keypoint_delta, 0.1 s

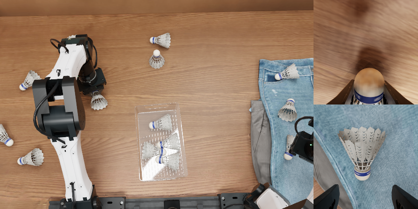R 429 816 144, 9 99 14, 87 0 -49, 51. L -233 918 374, 4 98 -19, 92 3 38, 28. Camera 939, -1 94 34, 100 1 0

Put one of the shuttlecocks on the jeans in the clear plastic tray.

R501542505490501496497502491 L517453486496502506502504517
